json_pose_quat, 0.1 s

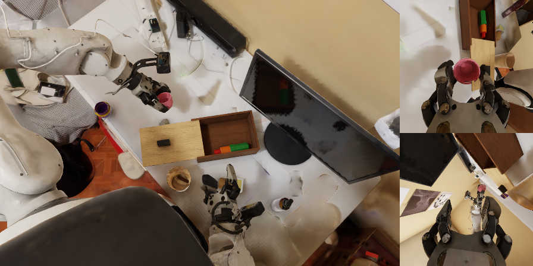R 321 68 196, 55 78 -31, -70 23 -67, 73. L 330 349 128, 36 -64 -67, -47 -75 46, 54. Camera 200 -2 1041, 17 22 -96, 79 -61 0
{"right": {"position": [0.321, 0.068, 0.196], "rotation": [0.585, -0.620, 0.520, 0.050], "gripper": 0.073}, "left": {"position": [0.330, 0.349, 0.128], "rotation": [0.308, 0.898, -0.173, 0.262], "gripper": 0.054}}

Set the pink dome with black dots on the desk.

{"right": {"position": [0.319, 0.070, 0.195], "rotation": [0.591, -0.608, 0.525, 0.068], "gripper": 0.075}, "left": {"position": [0.331, 0.333, 0.132], "rotation": [0.325, 0.892, -0.172, 0.261], "gripper": 0.013}}
